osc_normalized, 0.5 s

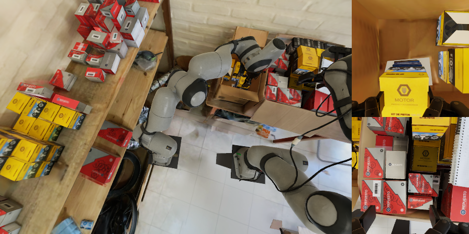R 370 -414 409, 17 -2 -99, -8 -100 0, 86. L 505 -208 166, 1 6 -100, 99 -16 0, 63. Camera -48 129 1054, 25 11 -96, 15 -99 -7

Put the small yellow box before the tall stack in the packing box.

[0.000, 0.000, 0.000, 0.000, 0.000, 0.000, -0.93, 0.000, 0.000, -0.013, 0.000, 0.000, 0.000, -0.43]
